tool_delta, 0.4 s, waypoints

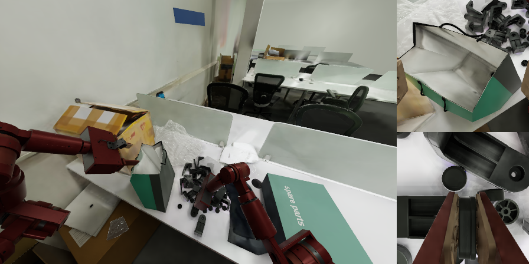R 12 657 295, -35 93 14, 36 -1 93, 9. L -244 361 318, 43 74 51, 55 23 -80, 74. Base. Camera 702, 1 62 78, 100 -2 0

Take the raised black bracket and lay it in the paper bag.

R519499463501502502491 L500500500500500500500 B500500500
